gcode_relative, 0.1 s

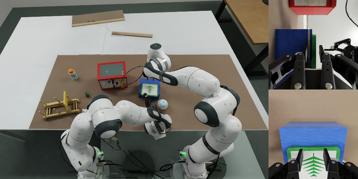R 537 -78 154, -1 -1 -100, -12 -99 1, 43. L 415 -34 99, 96 28 -1, 1 0 100, 30. Camera -143 49 1130, 51 0 -86, 0 -100 -1

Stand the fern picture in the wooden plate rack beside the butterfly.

T1 G91 G1 X0.0 Y0.0 Z0.0 A0.0 B0.0 C0.0 S43.7
T2 G91 G1 X0.0 Y0.0 Z0.0 A0.0 B0.0 C0.0 S30.3
